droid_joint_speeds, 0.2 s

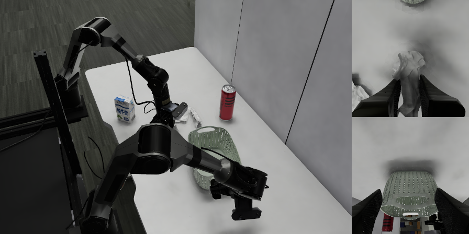R joints -21 116 -76 36 67 61, 376 -326 100, 12 55 -83, -98 19 -1, 79. L joints -42 118 -76 -2 41 21, 310 27 40, 8 -15 -99, -86 -51 1, 26. Camera 20 -824 912, 26 70 -67, 93 -36 0

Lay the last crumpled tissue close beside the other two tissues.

[0.00, 0.00, 0.00, 0.00, 0.00, 0.00, 0.20, 0.34, 0.39, -0.80, -0.03, 0.39, 0.10, 1.00]
